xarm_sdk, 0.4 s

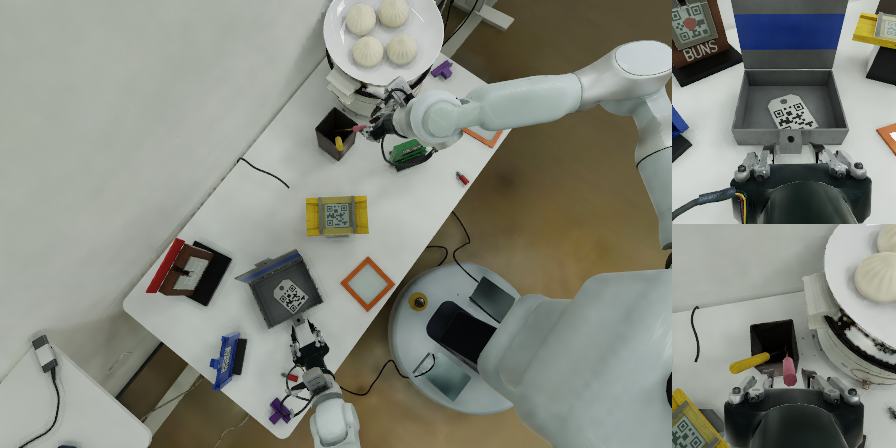R 619 -214 208, 50 -2 -87, -19 -98 -9, 37. L 458 288 49, 63 -33 -70, -46 -89 0, 43. Camera 434 161 1176, 10 -13 -99, -80 -60 0
right.set_servo_cartesian([618.7, -214.4, 208.0, -174.3, -29.3, -13.9])
right.set_gripper_position(351)
left.set_servo_cartesian([458.4, 287.9, 48.7, 179.6, -45.5, -27.2])
left.set_gripper_position(404)

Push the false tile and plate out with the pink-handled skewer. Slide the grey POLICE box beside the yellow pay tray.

right.set_servo_cartesian([624.9, -214.6, 197.6, -174.7, -29.3, -13.6])
right.set_gripper_position(340)
left.set_servo_cartesian([467.3, 284.0, 42.5, 179.8, -45.7, -27.3])
left.set_gripper_position(416)
